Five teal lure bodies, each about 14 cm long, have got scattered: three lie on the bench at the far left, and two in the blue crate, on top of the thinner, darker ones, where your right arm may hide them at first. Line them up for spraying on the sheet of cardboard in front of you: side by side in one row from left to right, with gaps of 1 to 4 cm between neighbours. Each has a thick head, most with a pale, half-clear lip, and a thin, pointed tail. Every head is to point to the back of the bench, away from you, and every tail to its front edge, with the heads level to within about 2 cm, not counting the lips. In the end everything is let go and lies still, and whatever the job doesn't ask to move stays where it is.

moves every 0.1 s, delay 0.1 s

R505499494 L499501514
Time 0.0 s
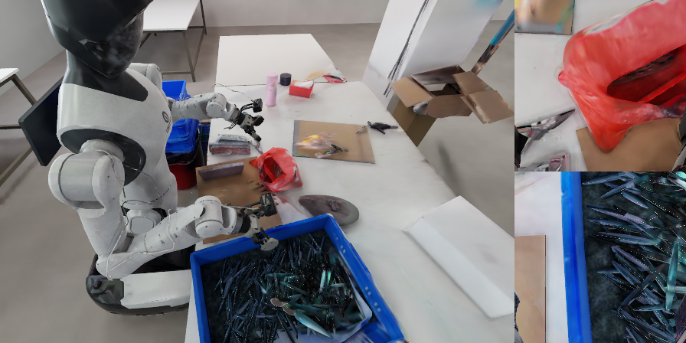C546 R511677350579559517522498402121e392670324 L505667475584554497495502400120e381655505

R509498488499500501500 L498502527500499501500
R512497483498500502500 L497504536501498504500
R513496484498500503500 L498504536501498505500
R514496483498500504500 L498503538501497505500
R514496483497499504500 L497503537501497505500
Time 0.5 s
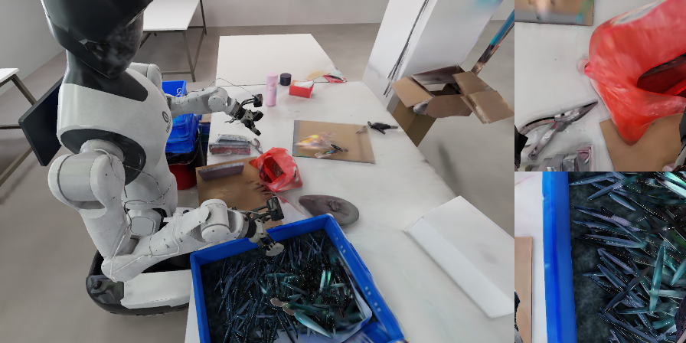C546 R516677344576563516523497403120e398669322 L504668488581558498496502400120e379652508

R514496482497499504500 L497503537501497506500
R514495483497500504500 L498503537501497506500
R514495483497500504500e523489481 L499502537501497505500
R513495484498499505500e522487478 L498502536501496505500
R513497483497499505500 L498502536501496506500
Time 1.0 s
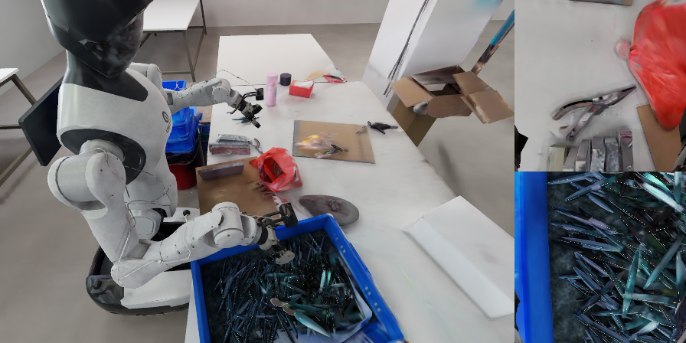C546 R522676336570570514524495403120e409666316 L502669506575566502501503400120e379648513

R514496484497499504500 L498502536500497506500
R513496485497499505500 L499501537501497505500
R513496484497499505500e519482479 L498501537501497505500
R513496484498499504500e518480476 L498502536501497505500
R513497482497499504500 L498502536501496505500
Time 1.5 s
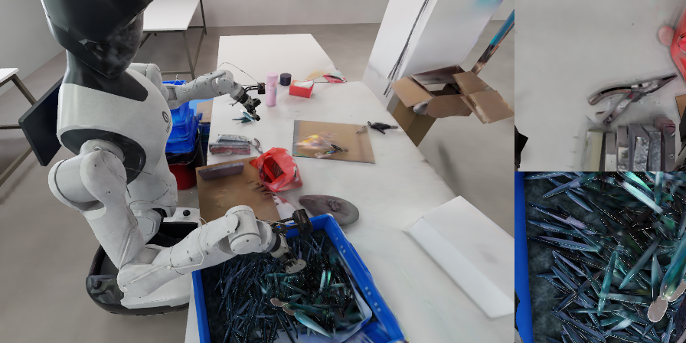C546 R528675329563577512527493404120e419659309 L500671523568573506505504400120e382643518

R513497484497499505500 L498502535501496506500
R513496484497499505500e519480485 L498501536501497506500
R513495484498499504500e517477482 L498501536501497505500
R513496482497499505500 L498502536501496505500
R513496484497499505500 L498503535501496505500e508482513
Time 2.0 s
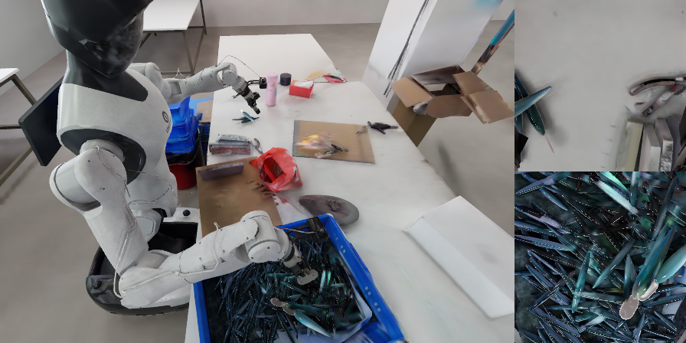C546 R534674321556582510530491405120e428650302 L499672541559580511511506401120e386638522

R513495485497499504500e517479491 L498502535501497505500e509480513
R513496484498499505500e516476489 L497502536502497506500
R513496481497500505500 L498502535501496506500
R512496484497500505500 L498502535501496505500
R511496487498499505500 L498502535501496505500
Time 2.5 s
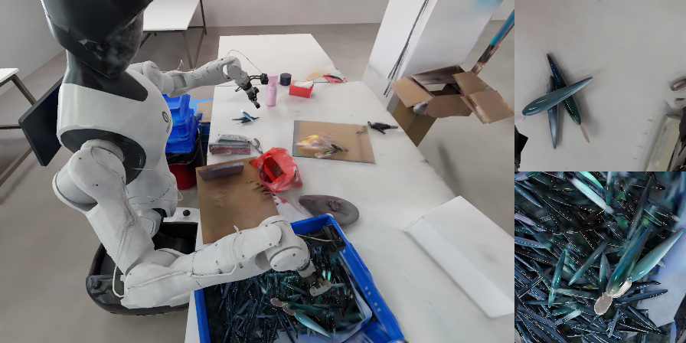C546 R540672313548587507532490406120e436641300 L498674559551585516516509402120e392631527

R511497489498499504500e515478496 L497502535502497505500e516485506
R509497490498499504500e512477494 L498501531502497505500e515485505
R505497489498499503500 L498500522501497503500
R505497493499500502500 L499500517500498502500
R505499494499500502500 L499501516501499503500
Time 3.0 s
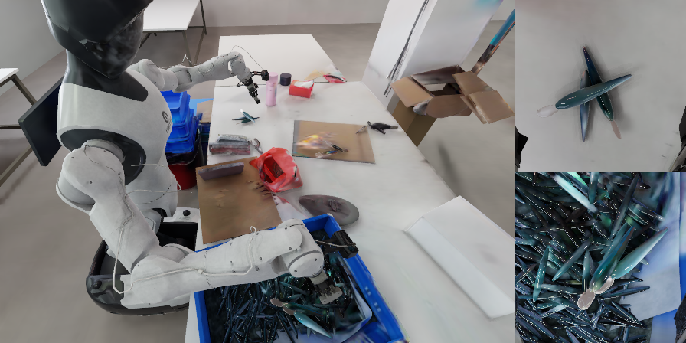C546 R544671308542591505535489407120e442634300 L497675572544588520520512403120e398626528

R505499496499499502500e507485497 L500501514501498503500
R503498497e505484494 L500501509
R502498493498500501500 L500501507
R503499495 L500501507
R503499497 L500501507e503493502
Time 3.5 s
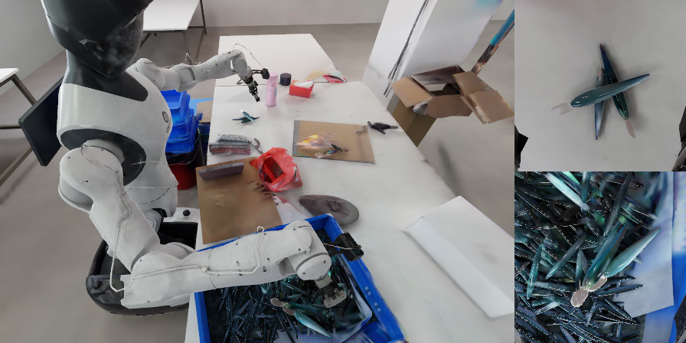C546 R546671306539592504536489407120e445628299 L496675579540589522521514403120e402624528

R503499498 L500501506e503493502
R503499498e503488496 L498500508501499501500
R503499498500500501500e503487495 L500500507
R501499494 L500500504
R501498498
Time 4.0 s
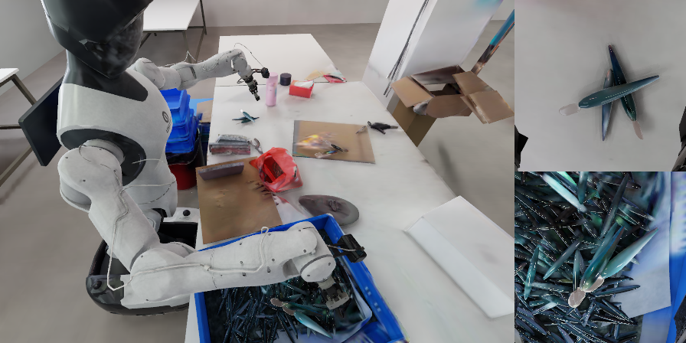C546 R547671305538592504536489407120e446625298 L496675582540589522522515403120e403622529

hold
hold
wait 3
R497507494501504500460 L494508498502506504460
R494514488501508500460 L488514497505511507460
R492518485502511500460 L486514499507513508460
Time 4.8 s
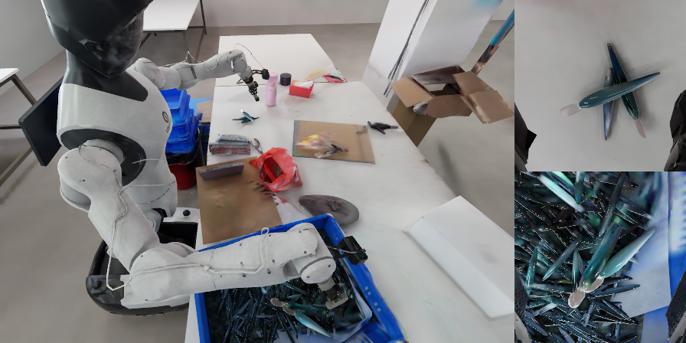C546 R547672303539592503532490406099e446625298 L495677581538590521515517403098e403622529

R492516487502513500460 L487512500507514509460
R493516487502514500463 L487511500507515509464
R494516488503513500478e492500492 L488511500506515509479
R493517487503514500492e492500492 L488511501506515509493
R492517485501514500500 L489511500506515509500
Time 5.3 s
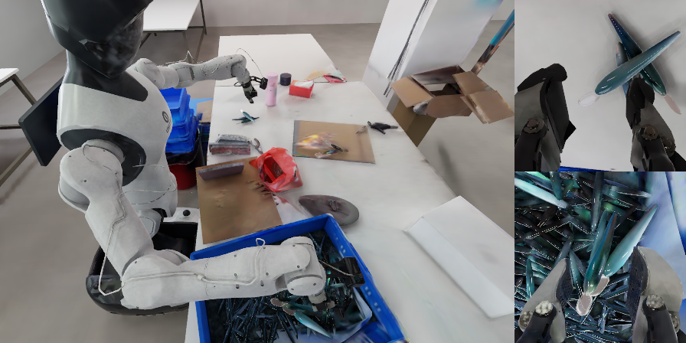C546 R544680297539592498508495400042e441628295 L488684580530593522485528405042e401621530

R493518489502513499500 L489511501506515509500
R494518490503513499500 L489512500505515509500
R493517489503514499500 L489512500505515509500
R494518489502514499500 L490511501505515509500
R494518490502514499500 L491511500504515509500
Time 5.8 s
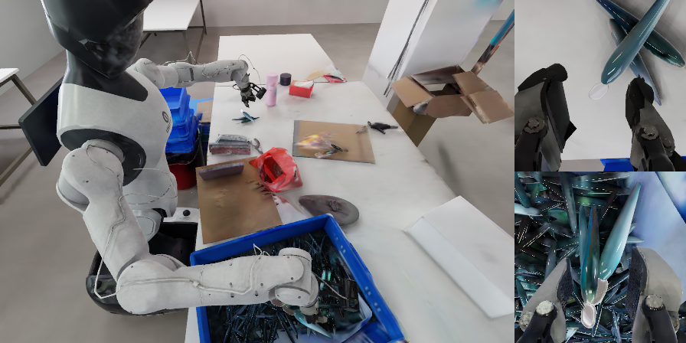C546 R541689291539592492482499402041e438631293 L483691579521595524454531417041e401621530

R495519492503514498500 L492511500504515508500e503491503
R495518494503513498500 L493511499503515508500e505490502
R495518495503513499500 L492510503504515510500
R497516496503512498500 L495509502503514509500
R497514497502509498500 L496508500502513507500
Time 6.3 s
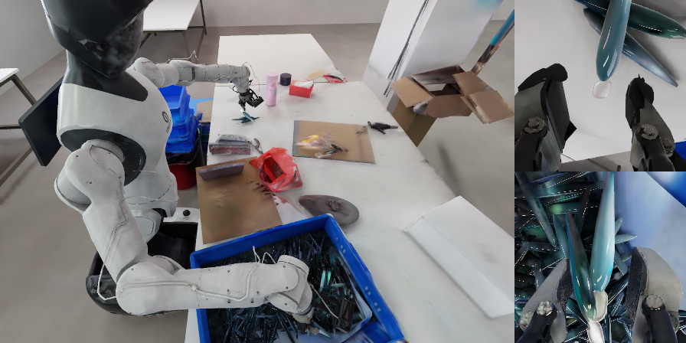C546 R539697287540591486459504409041e436635294 L479697578513596524428526435041e403618530

R497511497502506499500 L495503505503510506500
R498508499501503500500 L495503505503504504500
R499506498 L497503503502501502500
R499506499 L497504502
R499506498 L498505501500501500500
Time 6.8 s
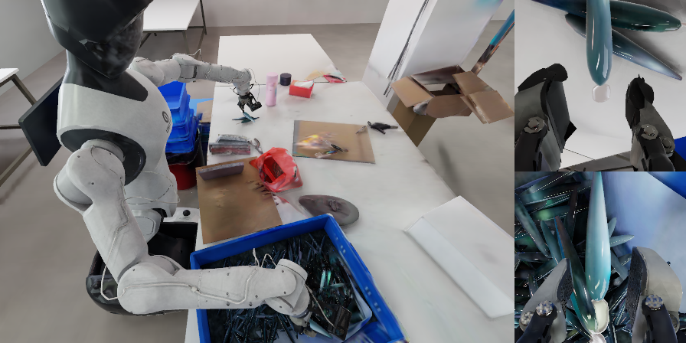C546 R538701285540591484452506413041e435637295 L477700579509596525420522444041e406613531

R499506499 L497506501
R499505499 L497506501501501501500e503494501
R499503500 L498503501e503493501
L499498503
L500498503
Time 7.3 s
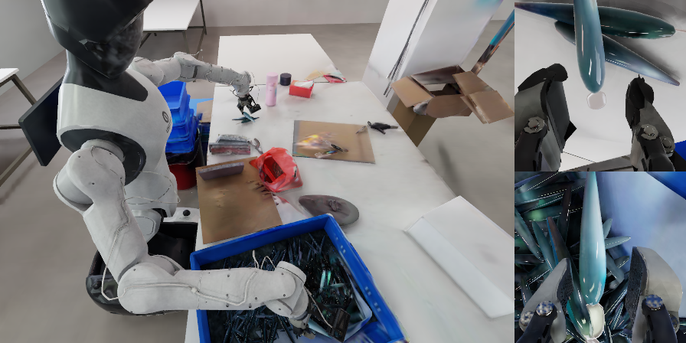C546 R537703285539591484452506413041e435638295 L476703578508596525418521446041e406612531

L500499502
L501498502
L501498502
L500499502
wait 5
R502503500 L501501501
R503505500 L502504502500498500500
R503505500 L503505500
R503504499 L503505499499497500500
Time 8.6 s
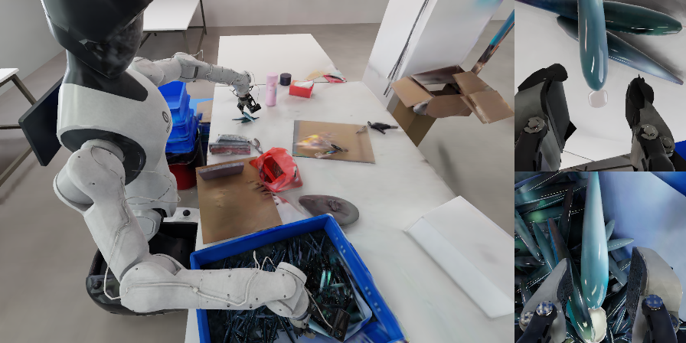C546 R538705285540591485452506413041e435638296 L476703579508596526419521445041e407612531

R502505499 L503505500500497499500
R502505499 L503505500500497499500
R502506499 L502506499e508498498
R503505498 L502507500e509497497
R502504498 L502504502
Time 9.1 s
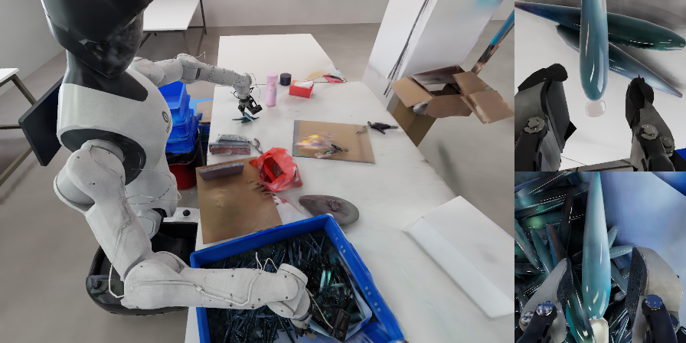C546 R539707285540591485452507413041e437639298 L477706579507596526422522441041e410613530

R502504498 L501505501
R503505498 L502505500
R502505498 L501505500
R502504498 L501506500
R502505498 L500506501
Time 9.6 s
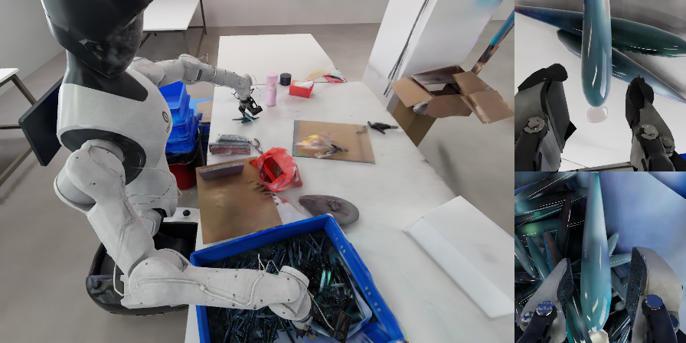C546 R540710285540591485452507413041e438639300 L478708580507596526422522441041e412614529

R502504498 L500505500
R502504498 L500506500e508498497
R503504498 L501507500e509498496
R502503499 L502503502
R501503499 L502503501
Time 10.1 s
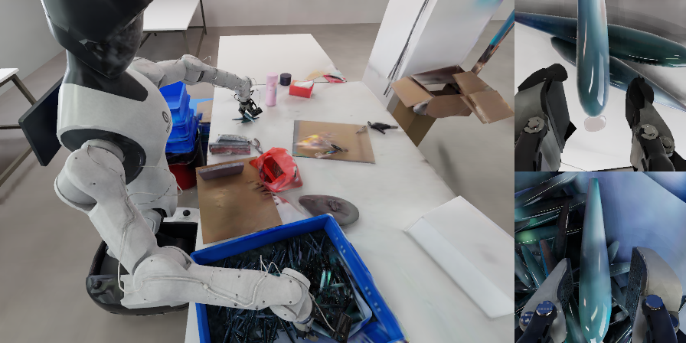C546 R541712284540591485452507413041e440639301 L478711581507596526422521441041e414614528

R502503498 L502504500
R502503498 L501503499
R502503498
R501504498
R500500500 L500500500
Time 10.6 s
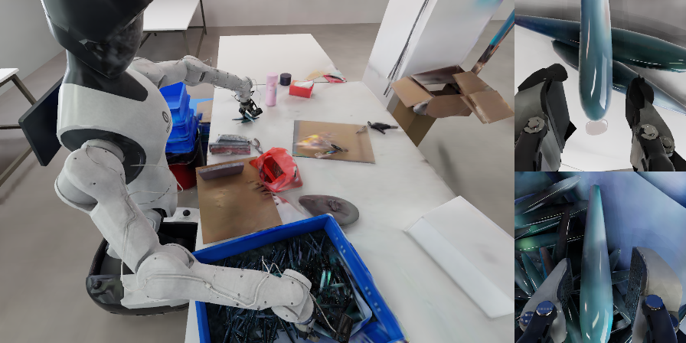C546 R543713284540590485452507413041e441639303 L478712581507596526422522441041e416614527

R500500500500500500500
hold
hold
hold
hold
R499501499500500500460 L500501500500500500460
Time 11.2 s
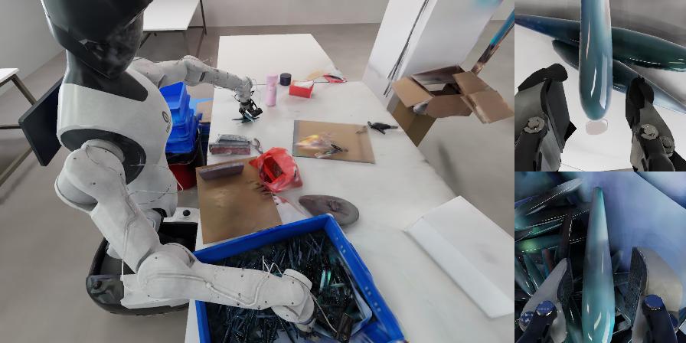C546 R543713284540590485452507413041e442639303 L478712581507596526422522441041e416614527

R499501499500500500460 L500502499500500500460
R499501499500500500473 L500502499500500500472
R500501499500500500480 L500502499500500500484
R500500500500500500480 L501501499500500500484
R499500500500500501480 L500501499500500500484
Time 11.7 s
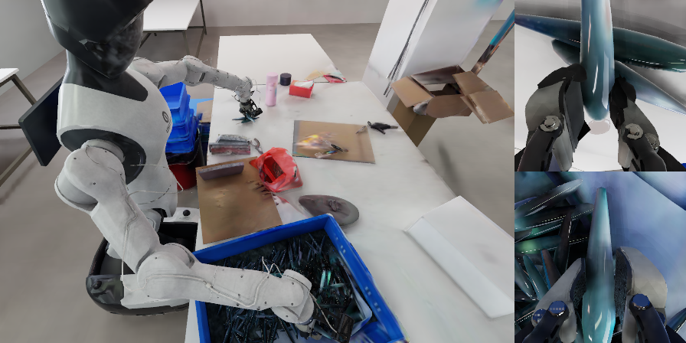C546 R543713284541590485452507412021e441639303 L478713581507596526422522441016e415614527

R499492500 L500494499
R499484500 L500487499
R499471502 L501475497
R496464505 L501468494e487476511
R491461514 L502466483e481474512
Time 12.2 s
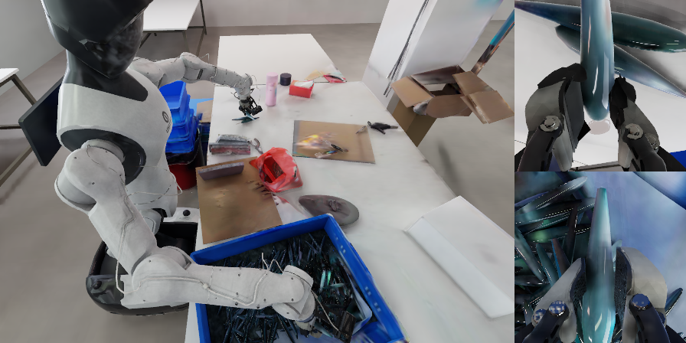C546 R542705285539591485452507413021e440637300 L477706580507596526422521441016e412611529

R486461521 L500466475
R484464524 L500471469
R484467523 L501474469
R484472521 L500478472
R486475519 L501480474
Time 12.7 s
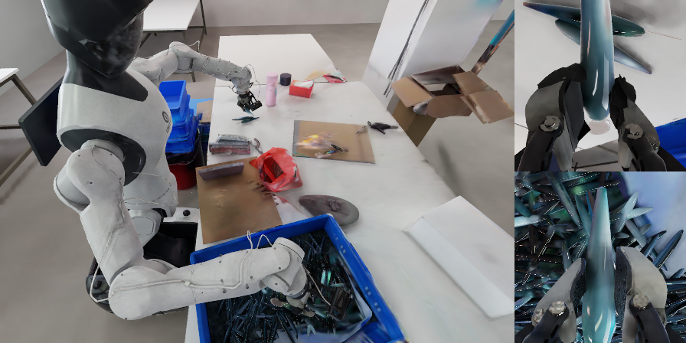C546 R535689294540591485451507413021e433634292 L477693569506596526422521441016e403602534

R492486510 L501488485
R498496503 L502495495
hold
hold
R493489508499497500490 L499494492
R486478515499493500490 L499490484500501500490
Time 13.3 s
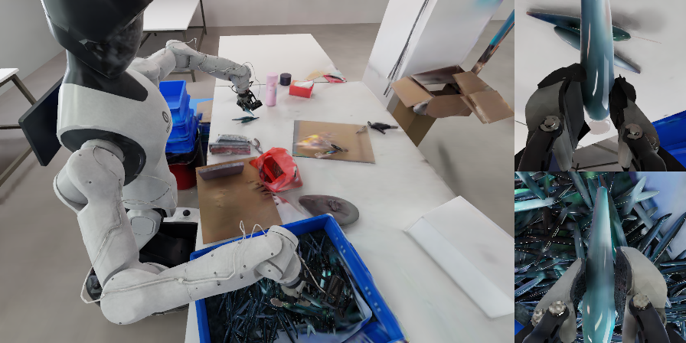C546 R531682299540590486453507412021e431632289 L477688562507596526422521441016e400600534

R490480512499494499490 L501492486
R490487512499489500490 L500495483499503500490
R486489517499483501490 L498495477499505501490
R486490516499481500490 L499496471499508502490
R487492515499481500490 L499497471499509502490
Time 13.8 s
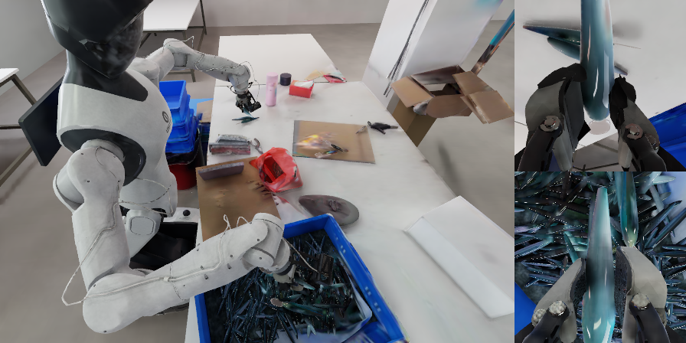C546 R525675307542590494473506404021e426628284 L476685552507597525418520446016e398599535

R488495513499481500490e490486489 L498499472498511502490
R488496514499481500490e490485489 L498500472498512503490
R488497512498481500490 L498500472499513503490
R488497514499481500490 L499501471499513502490
R487499514499481500490 L499502470498513502490
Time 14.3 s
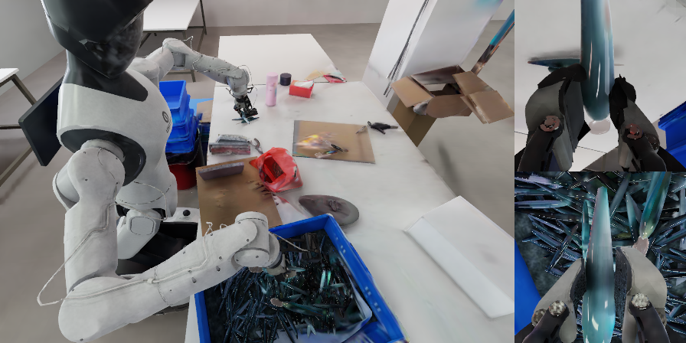C546 R519673315542591508509504400021e421623280 L475685538507597521408515463016e398598535

R488499514499481499490 L498502471498513503490
R488499514499481499490 L498503471498513503490
R488499514499481500490 L498503471498513502490
R488500514499481500490 L498503471499513502490
R487501514499482500490 L497503470499513503490
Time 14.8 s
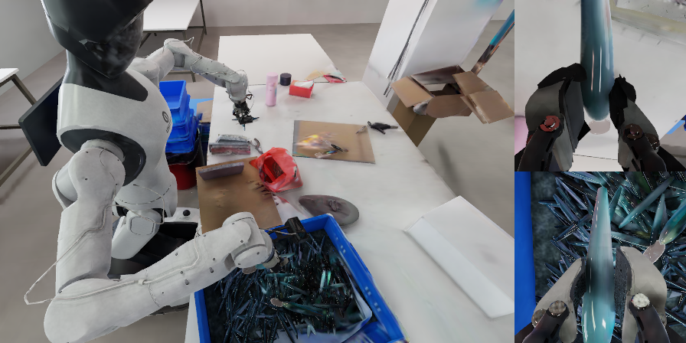C546 R513672323538590521543503410021e418621278 L474686525508598517402510484016e399599535

R487503514499481500490 L498503470498513503490
R487503515499481499490 L498503471498513502490
R487503514499481499490e499494498 L498503471498513502490
R487503514499481500490 L498502470499513502490
R488501514499481499490 L499500472499513501490
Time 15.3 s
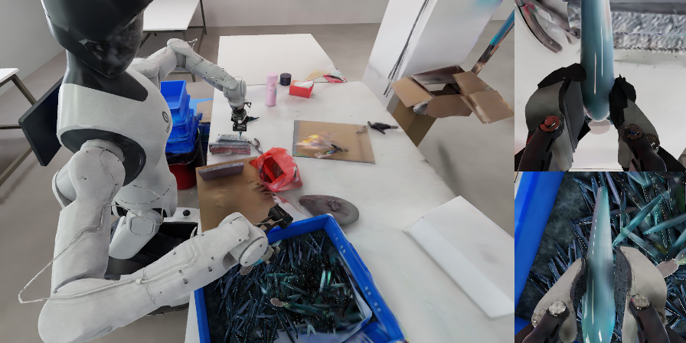C546 R506674330529591531572501431021e418620277 L473687510507599512400506507016e403598534

R488501515499481499490 L498501472499514501490
R488502515499481499490 L498501473499514501490
R489502515500481499490 L498501472499513501490
R489502515500481499490 L498502472499513501490
R489503515499481499490 L498502471499513502490
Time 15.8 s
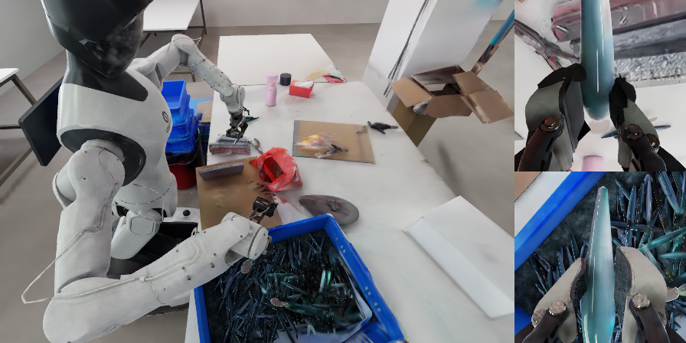C546 R500675337519590538590499457020e419620278 L473688498508599509404505527016e409594532

R489503515499481499490 L498502472499513502490
R489502515500481499490 L499502472499514501490
R489503514500481499490e508498503 L497502472499513501490
R488503515500481499490e509497503 L497502472499513501490
R489503514499481499490 L497502472498513500490
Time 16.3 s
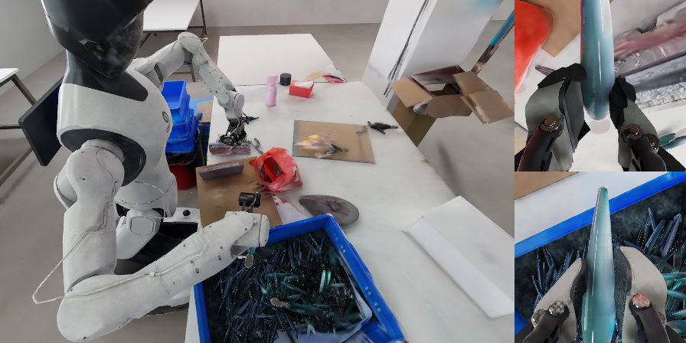C546 R493676345505590542600497495020e423621280 L472690482507600504414504550016e418590528

R489503515499483498490 L497502472498513500490
R495501506500488499490e516440496 L497502483499508501490e515486489
R494501504499485499490e522423503 L498502482500508501490e518483487
R492502504499481499490e528415513 L500500479500511500490
R488503504498476498490e529422519 L498501473499513500490
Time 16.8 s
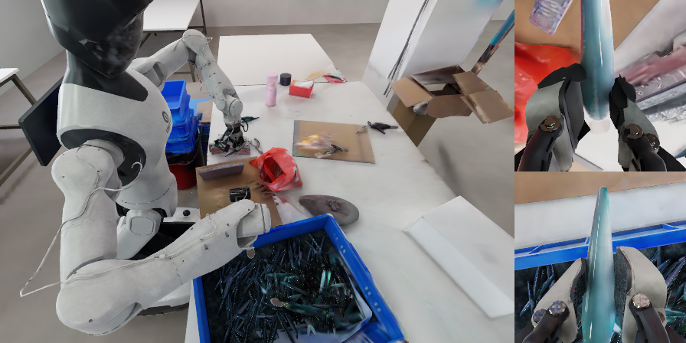C546 R489678354495589544598496519020e430606281 L471691471507600501424505565016e426587523

R486504500497474498490e527430523 L497502472499513500490e520489483
R485504497496474498490e524445524 L496504471499513500490e522486479
R486505499496475498490e520466522 L498503473499514500490
R489506506498479499490 L497503473499513500490
R490507512500481499490 L498503473499512499490
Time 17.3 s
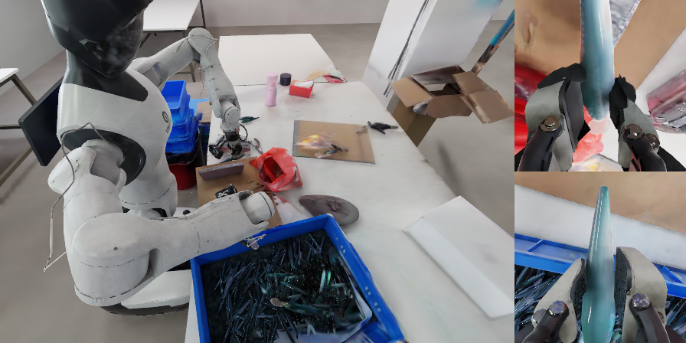C546 R483681358482590539584494553020e441586289 L470692458507600497440506580016e435583516

R489508514501481499490 L498504471498513499490e520487473
R489508514501480500490e519488523 L497505471498513500490e521483469
R489509513501480500490e521484528 L499504476500513499490
R490510509499480499490 L499505475500513499490
R491510509499481499490 L498507473499513499490
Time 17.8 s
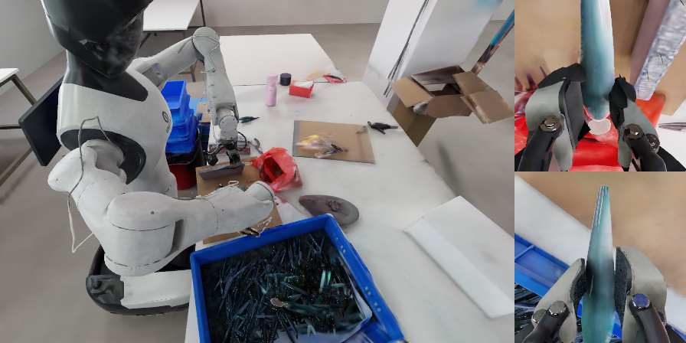C546 R476685366469590531557491582020e450583300 L470694443507599493462509592016e444579503

R490511511500481500490 L497507472498513499490e515494470
R490513511500480500490e517491532 L496509472499512499490e514493468
R490514509500481500490e517492534 L499509476500512499490
R492514506499481499490 L498512476499509499490
R493515507500480499490 L498514476499507499490
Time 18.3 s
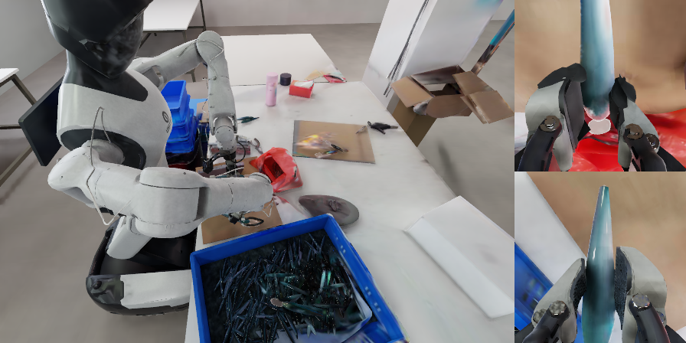C546 R471691371461590520525490596020e458581314 L469698429507599489482512598016e451579490

R491517509501480500490 L497516477500506500490e510510475
R490518510501481500490 L498517479500504500490e509510475
R489523511500483501490 L498518485
R488526513500485501490 L498518489
R490526512500491500490 L498517492
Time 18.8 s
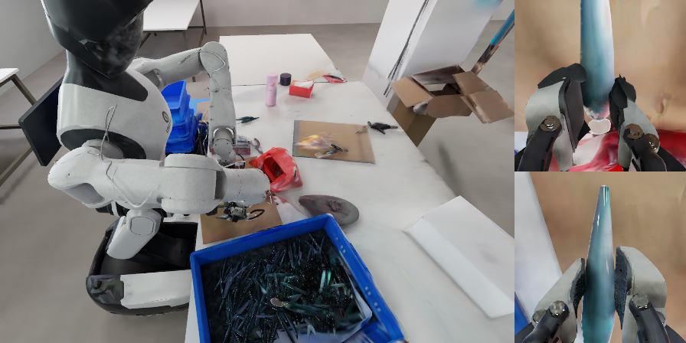C546 R467701376457590507492488599020e464585326 L468706419507599488490513599016e456585480

R492523510 L498516495
R496514505 L498510498
R498512503 L499509499
R500513503 L500509499
R499511502 L499508500
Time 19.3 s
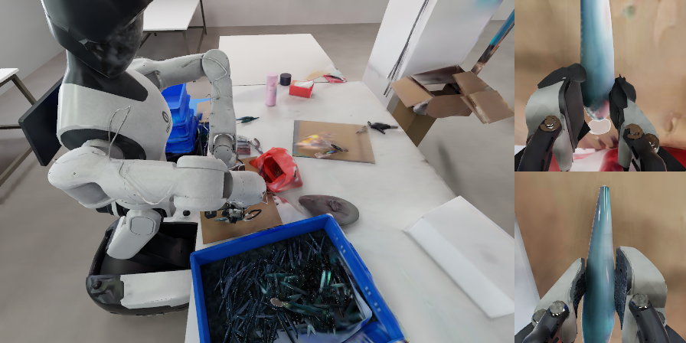C546 R464710379456590505487488598020e466592331 L468712418507599488489513599016e457590477

R500509501 L499507500
R501509500 L499507499
R501509499 L499507499
R501506499 L499505499
R501506500 L500504500
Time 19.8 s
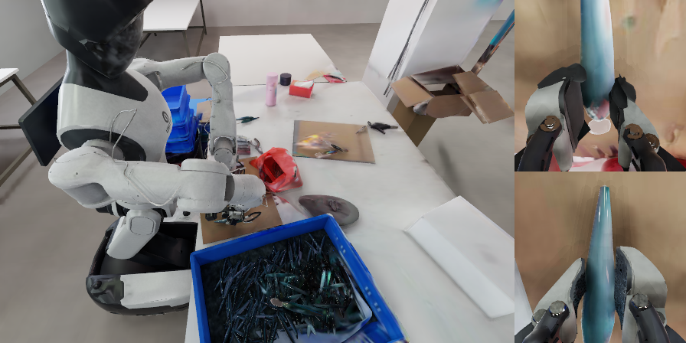C546 R463714380456590505487488598020e466595332 L468715418507599488489513599016e457592476

R501507500 L500505500
R500507499 L499506499
R500506499 L498505499
R501503499 L499504500
L499503500
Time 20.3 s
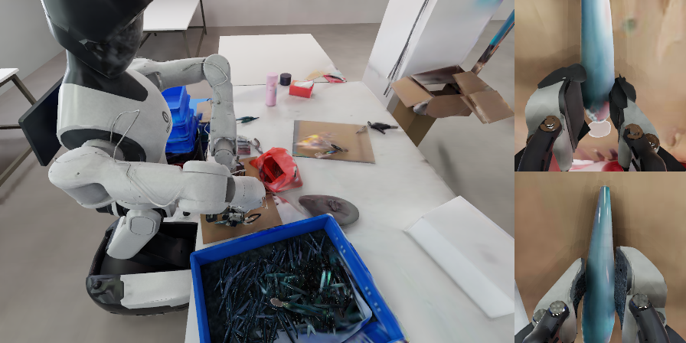C546 R463716380456590505487488598020e467597333 L468716418507599488489513599016e457593476

L499503500
L499503500
L498503500
L499503500
L499503500
L499503500
R500500500500500500521 L499503500500500500525
R500500500500500500521 L499503500500500500525
R500500500500500500517 L498501500500500500520
R500499500
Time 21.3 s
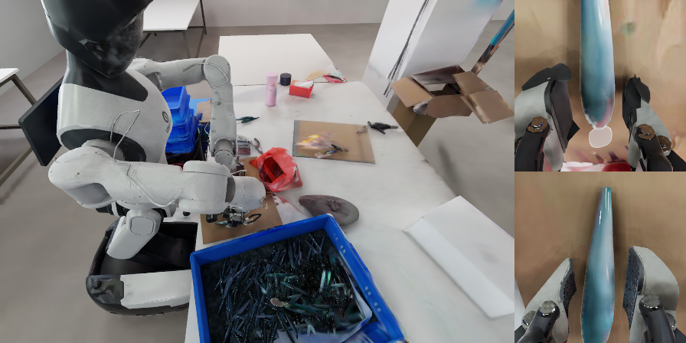C546 R464717380456590505487488598038e467597333 L468717418507599488489513599038e457593476

R500493500 L499486500
R500487500 L500473501
R501484499 L502468511
R501484499 L502470520500499500500
R502484499 L503471525
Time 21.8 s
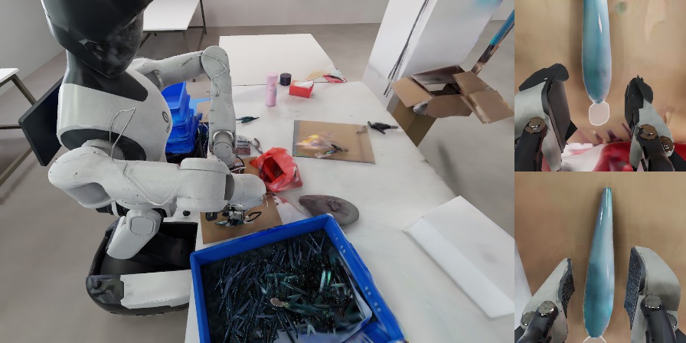C546 R464712379457590504486489598039e466594332 L468707420507599488489513599040e456586480

R501489500 L502481516500499500500
R504488496 L502483518500495500500
R505485492 L501480524500492501500
R509484489 L503476529500491501500
R506489492 L501483519500495500500
